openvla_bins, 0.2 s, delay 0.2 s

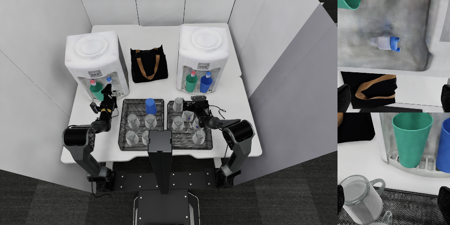R 141 -69 1110, -21 -53 82, 98 -10 19, 99. L -321 -114 1049, 2 -83 56, 1 -56 -83, 99. Camera 1091, 1 -47 -88

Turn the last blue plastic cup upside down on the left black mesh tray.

149 111 149 140 142 139 255 128 128 128 128 128 128 254
